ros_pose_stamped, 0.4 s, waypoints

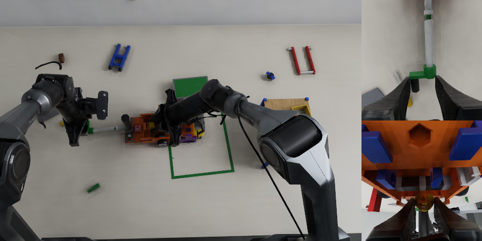R 345 68 47, -4 71 -70, -100 -5 1, 30. L 347 272 48, 0 1 -100, -100 -5 -1, 39. Camera 3 3 850, 41 -1 -91, -2 -100 0
right_pose: {position: {x: 0.3450, y: 0.0680, z: 0.0466}, orientation: {x: -0.666, y: 0.637, z: 0.284, w: 0.265}}
right_gripper: {position: 0.0297}
left_pose: {position: {x: 0.3472, y: 0.2717, z: 0.0479}, orientation: {x: -0.726, y: 0.688, z: 0.003, w: 0.007}}
left_gripper: {position: 0.0389}

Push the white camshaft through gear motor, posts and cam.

right_pose: {position: {x: 0.3461, y: 0.0684, z: 0.0389}, orientation: {x: -0.667, y: 0.635, z: 0.284, w: 0.267}}
right_gripper: {position: 0.0000}
left_pose: {position: {x: 0.3472, y: 0.2716, z: 0.0478}, orientation: {x: -0.726, y: 0.687, z: 0.003, w: 0.006}}
left_gripper: {position: 0.0000}
